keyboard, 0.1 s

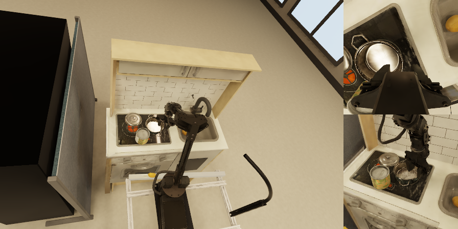R 179 838 570, -1 100 3, 97 1 -25, 39. Camera 968, 20 78 60, 97 -25 0

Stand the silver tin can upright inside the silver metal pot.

> a15 r6 s18 q4 z17
